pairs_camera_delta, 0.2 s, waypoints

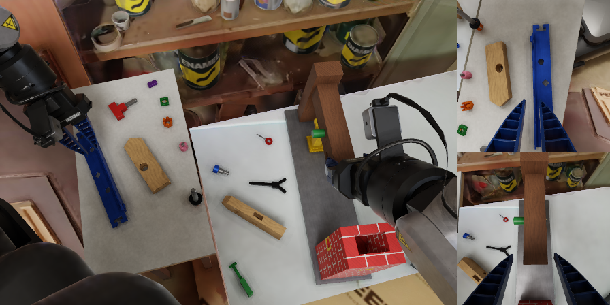R 208 16 643, -8 -22 97, 99 -10 6, 59. L -294 -12 782, 38 67 63, -87 49 1, 20. Camera 775, 0 -41 -91

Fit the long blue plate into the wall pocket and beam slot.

R: position x=+1 y=+2 z=+1 rotation rx=-0.1 ry=+0.2 rz=+0.1 grip=+1 | L: position x=+0 y=+0 z=+0 rotation rx=+0.0 ry=+0.0 rz=+0.1 grip=-1
